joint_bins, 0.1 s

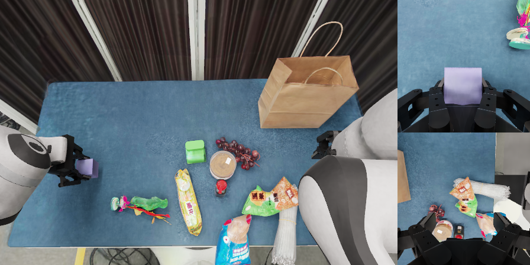R joints -1 -40 -1 -153 -1 113 44, 334 -260 308, 0 -1 -100, -100 0 0, 85. L joints 2 8 17 -147 -39 145 91, 407 354 70, 6 -32 -95, -99 -13 -1, 45. Camera 206 -22 857, 38 3 -92, 2 -100 -2

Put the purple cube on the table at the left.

128 128 128 128 128 128 128 255 128 131 128 129 125 129 131 17
